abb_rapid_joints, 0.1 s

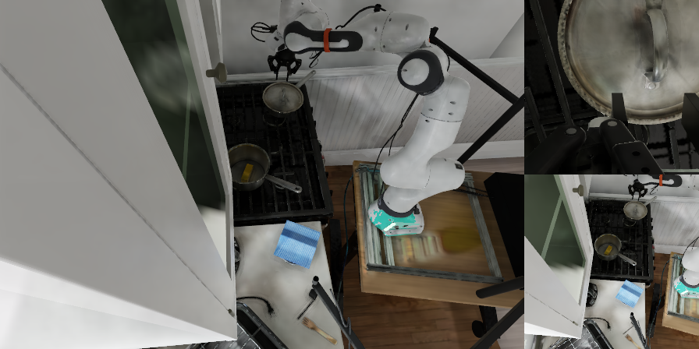R joints -89 28 55 -90 -22 108 -119, 484 -460 251, 6 1 -100, -100 2 -6, 41. Camera 464 556 1129, 5 -51 -86, -99 -10 0
MoveAbsJ [-88.6,28.4,55.2,-89.6,-22.1,108.3,-119.1], vmax, fine, tool0;
g_MoveTo 40.5;

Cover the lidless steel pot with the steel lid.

MoveAbsJ [-88.1,29.8,54.0,-90.5,-24.2,109.2,-120.2], vmax, fine, tool0;
g_MoveTo 40.2;
